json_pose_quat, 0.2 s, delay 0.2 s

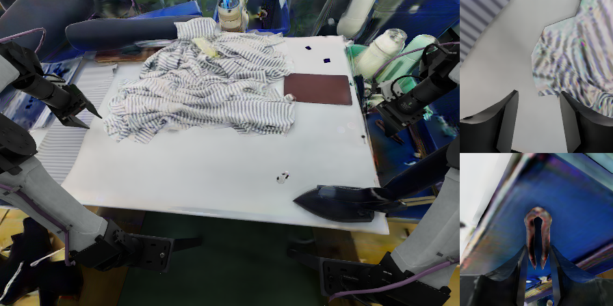R 436 -454 13, 5 4 -100, 58 -82 0, 25. L 375 548 76, 19 8 -98, 75 -66 10, 50. Camera 72 2 566, 40 11 -91, 11 -99 -7
{"right": {"position": [0.436, -0.454, 0.013], "rotation": [0.011, -0.952, -0.303, -0.029], "gripper": 0.025}, "left": {"position": [0.375, 0.548, 0.076], "rotation": [0.005, 0.904, 0.415, 0.106], "gripper": 0.050}}

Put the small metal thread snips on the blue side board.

{"right": {"position": [0.435, -0.451, 0.035], "rotation": [0.015, -0.952, -0.303, -0.030], "gripper": 0.042}, "left": {"position": [0.375, 0.549, 0.076]}}
